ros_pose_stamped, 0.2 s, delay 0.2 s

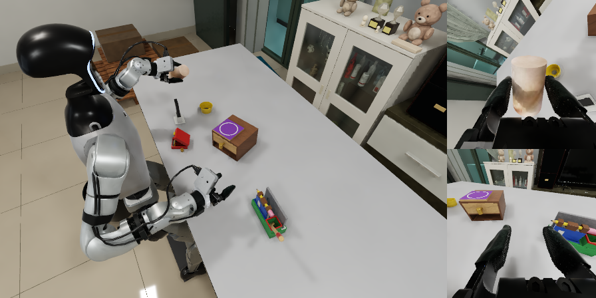R 261 -188 108, 94 28 -22, 28 -96 0, 49. L 310 289 211, 92 5 -40, -27 -67 -69, 49. Camera 63 -555 719, 31 59 -74, 89 -46 0
right_pose: {position: {x: 0.2608, y: -0.1882, z: 0.1076}, orientation: {x: -0.772, y: -0.112, z: -0.619, w: 0.089}}
right_gripper: {position: 0.0486}
left_pose: {position: {x: 0.3096, y: 0.2892, z: 0.2105}, orientation: {x: -0.770, y: 0.327, z: -0.492, w: 0.242}}
left_gripper: {position: 0.0488}

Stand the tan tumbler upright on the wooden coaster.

right_pose: {position: {x: 0.2594, y: -0.1982, z: 0.1091}, orientation: {x: -0.771, y: -0.106, z: -0.623, w: 0.085}}
right_gripper: {position: 0.0498}
left_pose: {position: {x: 0.3125, y: 0.2362, z: 0.2235}, orientation: {x: -0.650, y: 0.499, z: -0.392, w: 0.418}}
left_gripper: {position: 0.0049}
